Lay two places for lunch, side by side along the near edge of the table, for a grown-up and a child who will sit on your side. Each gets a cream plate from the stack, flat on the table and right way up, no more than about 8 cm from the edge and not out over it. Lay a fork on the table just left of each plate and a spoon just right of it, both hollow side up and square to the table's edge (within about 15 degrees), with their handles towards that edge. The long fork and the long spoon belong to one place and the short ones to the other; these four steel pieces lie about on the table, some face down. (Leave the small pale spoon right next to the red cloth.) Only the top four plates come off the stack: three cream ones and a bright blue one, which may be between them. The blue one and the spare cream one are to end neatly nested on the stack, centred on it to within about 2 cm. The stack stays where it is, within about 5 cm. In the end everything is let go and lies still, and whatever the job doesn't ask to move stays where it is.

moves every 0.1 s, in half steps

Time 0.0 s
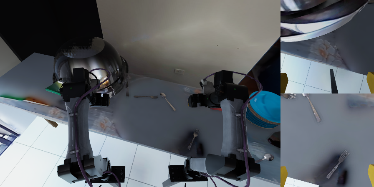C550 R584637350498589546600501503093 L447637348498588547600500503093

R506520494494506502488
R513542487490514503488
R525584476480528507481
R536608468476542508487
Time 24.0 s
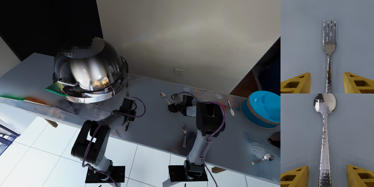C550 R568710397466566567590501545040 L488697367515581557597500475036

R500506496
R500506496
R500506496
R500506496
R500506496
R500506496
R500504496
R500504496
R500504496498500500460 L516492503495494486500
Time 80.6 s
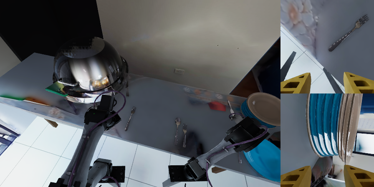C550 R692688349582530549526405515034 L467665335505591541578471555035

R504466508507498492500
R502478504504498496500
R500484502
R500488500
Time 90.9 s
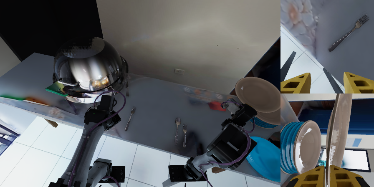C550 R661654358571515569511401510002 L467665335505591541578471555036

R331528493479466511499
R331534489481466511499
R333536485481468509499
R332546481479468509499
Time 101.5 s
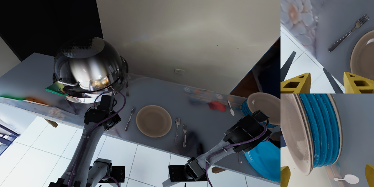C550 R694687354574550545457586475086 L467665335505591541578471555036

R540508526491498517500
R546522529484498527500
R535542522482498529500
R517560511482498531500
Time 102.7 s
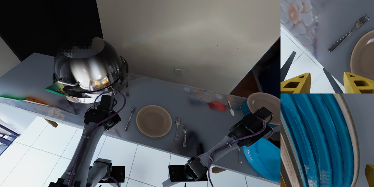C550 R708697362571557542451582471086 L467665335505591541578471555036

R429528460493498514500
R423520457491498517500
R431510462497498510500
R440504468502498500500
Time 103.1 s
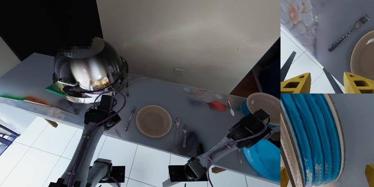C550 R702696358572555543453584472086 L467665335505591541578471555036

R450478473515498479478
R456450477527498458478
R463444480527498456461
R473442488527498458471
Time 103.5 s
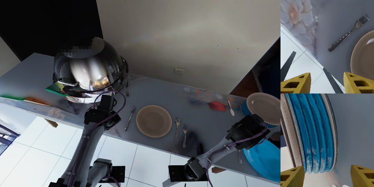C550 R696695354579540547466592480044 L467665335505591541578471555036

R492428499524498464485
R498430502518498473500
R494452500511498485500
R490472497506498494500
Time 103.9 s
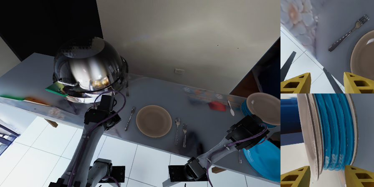C550 R697688355583526550477596487036 L467665335505591541578471555036

R488482495
R486484495
R488484497
R494478498
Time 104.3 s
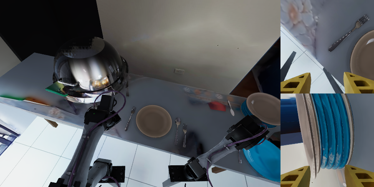C550 R695689354583527550477596487036 L467665335505591541578471555036

R498476502
R498486502
hold
R498506502
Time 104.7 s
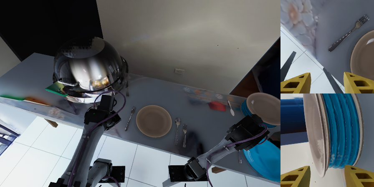C550 R695685354583524550479597488036 L467665335505591541578471555036

R498508502
R498506502
R498506502
R498506500
R498506500
R498506500
R500506500
R500506500
R515504509
R529502520500500498500
R542504527
R550514531
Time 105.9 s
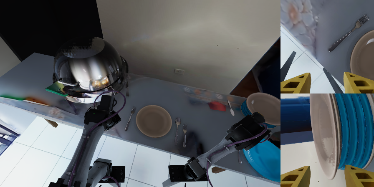C550 R699681357584519551483598491036 L467665335505591541578471555036

R538536524494500506500
R527548518493500508500
R517546511493500510500
R513542509493500508500
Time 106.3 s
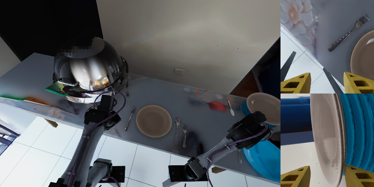C550 R702682359584520551483598491036 L467665335505591541578471555036

R510538507494500506500
R510536507494500506500
R510534507494500506500
R510534507494500506500
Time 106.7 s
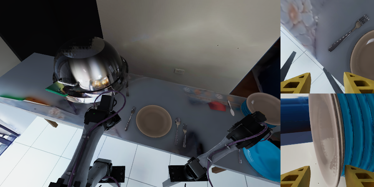C550 R703683359584521551482598490036 L467665335505591541578471555036

R506530506494500506500
R502522504496500504500
R502510502
hold
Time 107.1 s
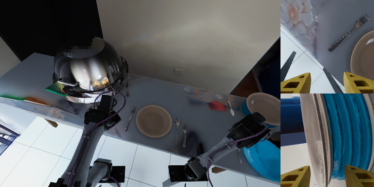C550 R703687359583524551479597488036 L467665335505591541578471555036

R500496502
hold
hold
hold
R500498500500500498464
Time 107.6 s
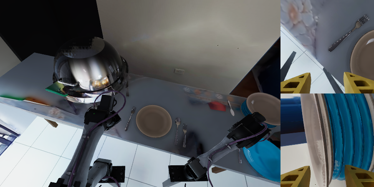C550 R703687359583524551479597488025 L467665335505591541578471555036

R498498500500500498464
R498498502500500500487
R498504500
R498504498
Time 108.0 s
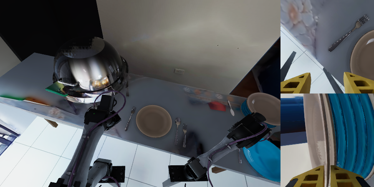C550 R704686360583523551480597489002 L467665335505591541578471555036

R498504498
R498504500
R498504500
R498504498
R498504498
R498504498
R498504500
R498504500
R498504498
R498504498
R498504498
R498504498
R498504498
R498504498
R496490498500500498499
R496474496502500496499
R492446495505500492499
R487418491507500488499
R473402484507496486499
R465386478509490483499
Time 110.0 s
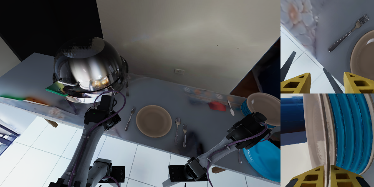C550 R700685358582527551477596486002 L467665335505591541578471555036

R433378456509476481499
R408370436509464481499
R387374419509454477499
R381380421508448473499
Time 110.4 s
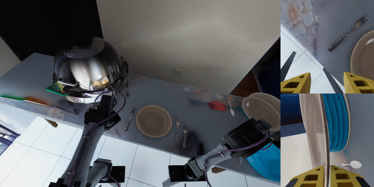C550 R684680344572535560470594483002 L467665335505591541578471555036

R375398432508442471499
R368416440508436471499
R364438443506432470499
R362456441504432470499
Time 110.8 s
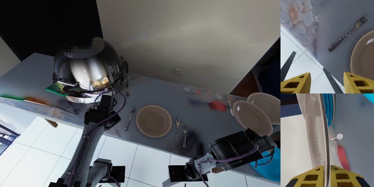C550 R664678329556536574470593478002 L467665335505591541578471555036

R362476443504432470499
R360492445504430472499
R371502454504434472499
R379510460504436474499
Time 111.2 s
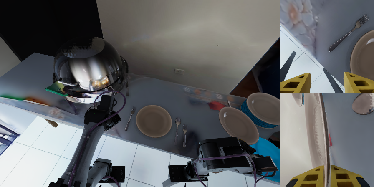C550 R646683316538538584474592470002 L467665335505591541578471555036

R390512471506442474499
R404510476510448475499
R423508479514454475499
R430508476516460475499
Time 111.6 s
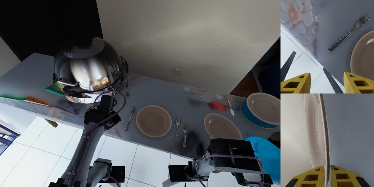C550 R632693309518542589480590461002 L467665335505591541578471555036

R436510478518466475499
R443512480519472477499
R461520486517480477499
R477526491513486479499
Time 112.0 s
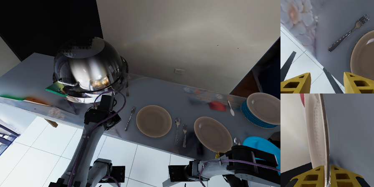C550 R622700305507539592489592462002 L467665335505591541578471555036

R494526498513492481499
R502528502511498485499
R508524501509502489499
R510524499505502490499
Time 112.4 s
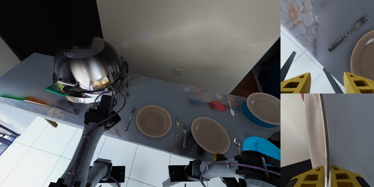C550 R621704305505534594493594466002 L467665335505591541578471555036

R508518497501502492499
R508514497501502492499
R506512498500502494499
R506510498
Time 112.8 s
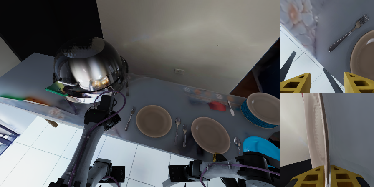C550 R621705305506533594495594467002 L467665335505591541578471555036

R506510498
R506510498
R504508498
R500506498
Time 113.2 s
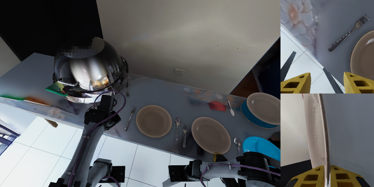C550 R622705305507533594497594467003 L467665335505591541578471555036

R500506498
R498504498
R498504498
R498502498
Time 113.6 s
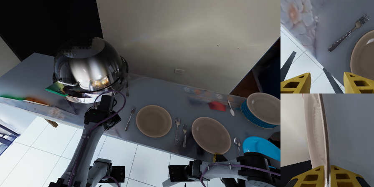C550 R622706305508532594497595468003 L467665335505591541578471555036

R498502498
R498502498
R498502498
R498502498
R498502498
hold
R498502498500500502515
R498502500500500502515
R498498502502500500511
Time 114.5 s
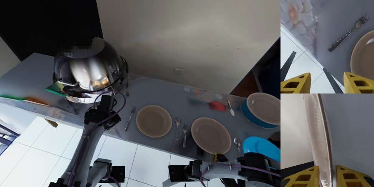C550 R623705305509531595494595469015 L467665335505591541578471555036

R498504500496496496500
R498506500496496496500
R498506500496494494500
R495502488496494494500
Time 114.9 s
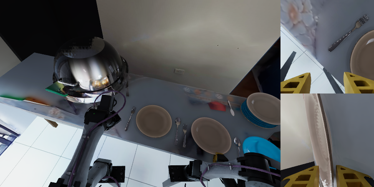C550 R623705305510531595493595470015 L467665335505591541578471555036

R494500474496494494500
R493486460496494494500
R493472452496490494500
R500442464496490492514
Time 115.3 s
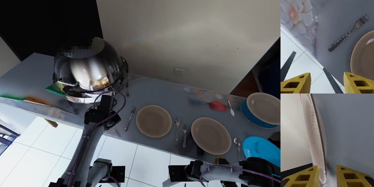C550 R623705297511535593492594466019 L467665335505591541578471555036

R509414479502492494514
R547412475506498496506
R588420458506506496500
R621442442506512496500
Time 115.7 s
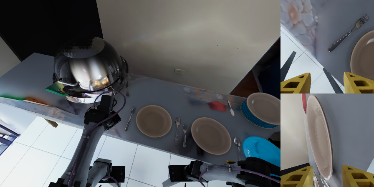C550 R633698290512539591497592461029 L467665335505591541578471555036

R626458440510516503500
R627472442512518507500
R631474442512520507500
R635478443514522505500
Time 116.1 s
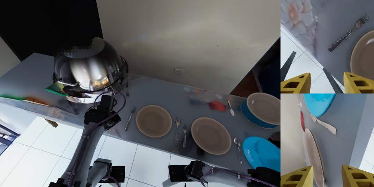C550 R654700277517543589494590457029 L467665335505591541578471555036

R637482443514524503500
R635490445516524503500
R635496445516524503500
R612496459518520501500
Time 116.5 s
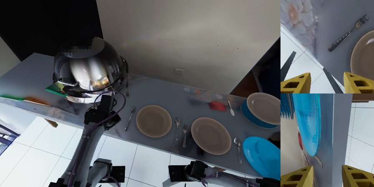C550 R675705265526546585489589456029 L467665335505591541578471555036

R587494474518516501500
R550480495520510501500
R529470508520506497500
R513462517520504497500
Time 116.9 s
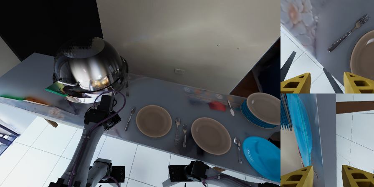C550 R682708261528546584484589457029 L467665335505591541578471555036

R511462517518504495500
R511462517518504493500
R511462517518504493500
R511466515516502493500
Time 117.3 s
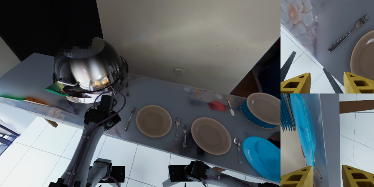C550 R682707261529543586483590461029 L467665335505591541578471555036

R511470513512502493500
R509478509507500492500
R506488508504498494500
R504494504
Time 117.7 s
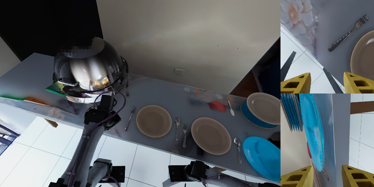C550 R683703262531538587485592465029 L467665335505591541578471555036

hold
R500504502
R498506502
R498506502
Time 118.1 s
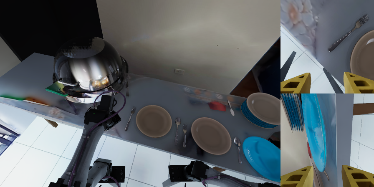C550 R684703262531538587486593465029 L467665335505591541578471555036

R498506502
R498506502
R498506502
R498506502
R498506502
R498506500
R498504500
R498504500
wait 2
R503504510500500500494
R505506522502500498494
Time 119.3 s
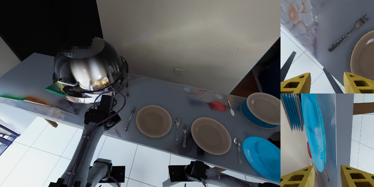C550 R684703263531538587486593465025 L467665335505591541578471555036

R513512541502500496500
R522512555503502492500
R529502548503504488500
R536484532501506484500
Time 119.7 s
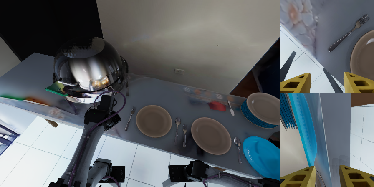C550 R683711272526537589481592467024 L467665335505591541578471555036

R539468510499508480500
R534460502499508480500
R530452498499506480500
R526450498499504480500
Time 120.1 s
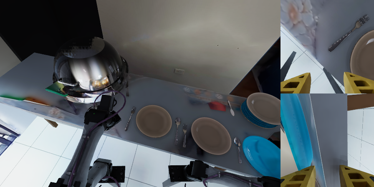C550 R684713274528538588482592467024 L467665335505591541578471555036

R524448498501504482500
R522448499501504482500
R522448499501504482500
R522448499501504482500
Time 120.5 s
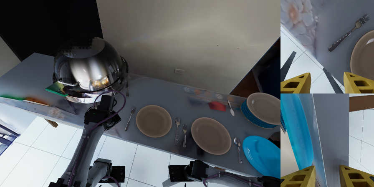C550 R685712274529537588483593467024 L467665335505591541578471555036

R518452499501502484500
R514464499501502488500
R506484500500500494500
hold
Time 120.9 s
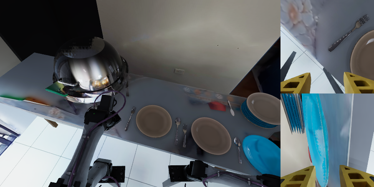C550 R688706274532534588489594467024 L467665335505591541578471555036

R498508498
R498508498
R496508498
R498508498
R498508498
R498508498
R498508498
R498508498
R498506498
R498508502
R501510508
R503512510
R503510512
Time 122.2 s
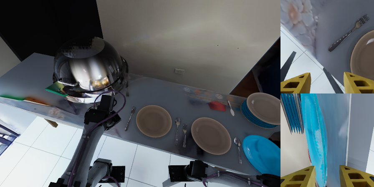C550 R688706274532535588489594467024 L467665335505591541578471555036

R503506510
R502504506
R502502504
hold
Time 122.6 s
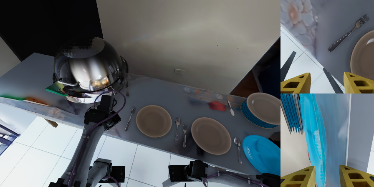C550 R688707275532535588489594467024 L467665335505591541578471555036

hold
hold
hold
hold
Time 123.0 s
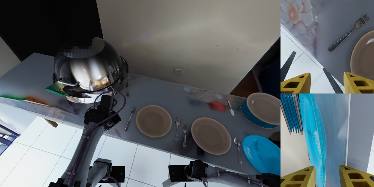C550 R688707275532535588488594467024 L467665335505591541578471555036

R498500502500500500477
R498500502500500500477
R500500500500500500493
hold
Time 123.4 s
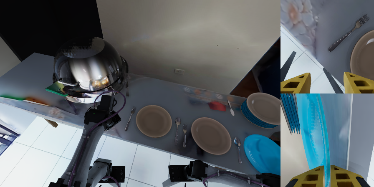C550 R688707275532534588488594468003 L467665335505591541578471555036

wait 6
R498486498502500500499
R498472494504500498499
R497444490508500497499
R495414488514500495499
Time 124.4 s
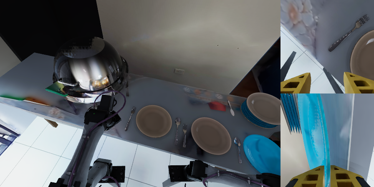C550 R688706275531535588489594467002 L467665335505591541578471555036

R488398495518504495499
R480390503520508493499
R471378524519516491499
R467372542521522491499
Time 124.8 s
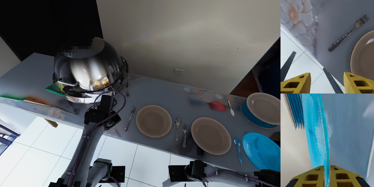C550 R682698278532536588485593467002 L467665335505591541578471555036

R477378556521526487499
R500384558519526481499
R510390569521524477499
R515392573521524477499
